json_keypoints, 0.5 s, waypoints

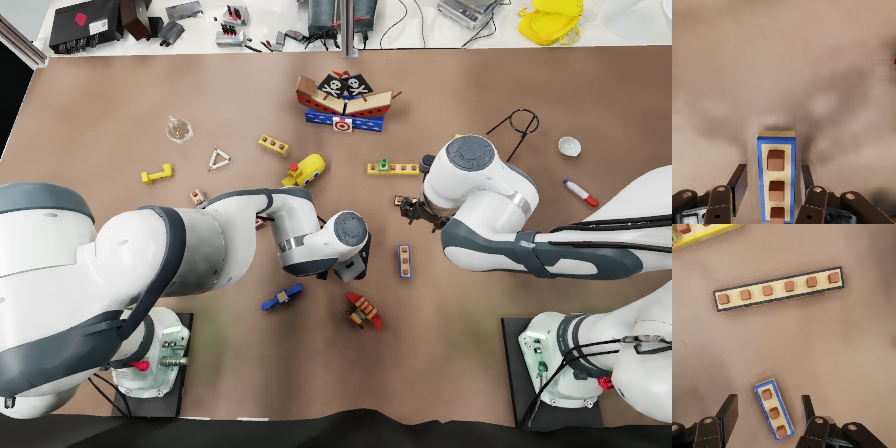R 275 -185 147, 0 -1 -100, -35 -94 1, 55. L 212 84 24, 5 24 -97, -99 15 -1, 49. Camera 10 0 946, 31 4 -95, 1 -100 -4
{"right": {"points": [275.1, -183.8, 267.5, 288.4, -149.3, 147.2, 262.0, -220.1, 147.7]}, "left": {"points": [206.2, 54.8, 139.8, 177.9, 89.4, 23.3, 245.7, 78.9, 23.9]}}

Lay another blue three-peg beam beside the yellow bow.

{"right": {"points": [206.0, -156.5, 215.8, 205.8, -118.8, 95.7, 206.0, -194.7, 95.9]}, "left": {"points": [252.5, 115.0, 262.8, 222.2, 138.0, 143.9, 290.7, 138.7, 146.3]}}
